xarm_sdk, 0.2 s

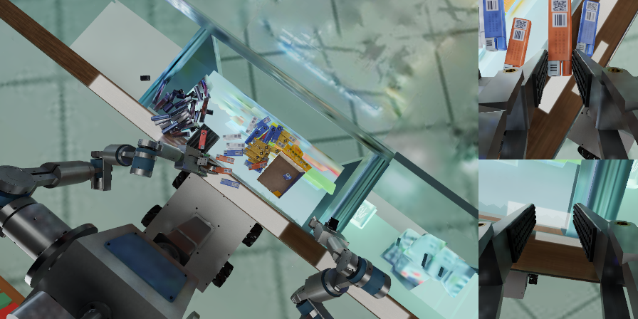R 463 -370 146, 20 -1 -98, 20 -98 5, 38. L 378 70 64, 19 -44 -88, -84 -53 9, 24. Camera 364 -69 1125, 10 8 -99, 62 -79 0
right.set_servo_cartesian([462.8, -370.0, 146.2, 176.9, -11.3, 12.3])
right.set_gripper_position(345)
left.set_servo_cartesian([378.3, 70.4, 64.4, 174.4, -28.4, -55.3])
left.set_gripper_position(219)

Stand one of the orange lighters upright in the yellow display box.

right.set_servo_cartesian([462.8, -370.0, 146.2, 176.9, -11.2, 12.3])
right.set_gripper_position(355)
left.set_servo_cartesian([379.7, 67.0, 92.3, 162.5, -24.9, -35.3])
left.set_gripper_position(167)
